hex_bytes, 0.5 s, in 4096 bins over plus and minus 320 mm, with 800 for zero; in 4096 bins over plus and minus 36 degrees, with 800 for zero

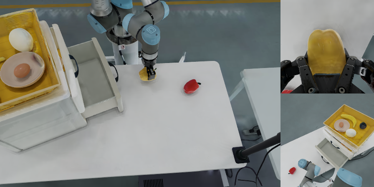R 51 917 606, 0 100 0, -29 0 96, 63. Camera 973, 1 88 47, 100 -1 0

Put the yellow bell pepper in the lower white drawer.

B176AE4ED8E2A248D3BDB
